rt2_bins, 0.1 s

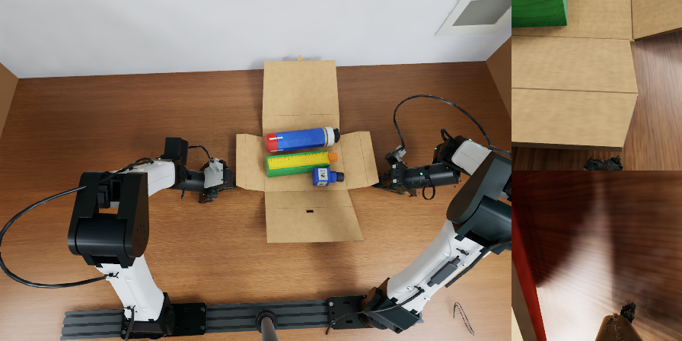R 323 -329 15, 12 70 -70, -14 -69 -71, 0. L 332 81 16, 1 -85 -53, -100 -1 0, 0. Camera 68 20 797, 37 -1 -93, -4 -100 -1

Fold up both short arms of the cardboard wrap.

0 130 131 135 128 127 128 255 130 124 135 128 127 128 255
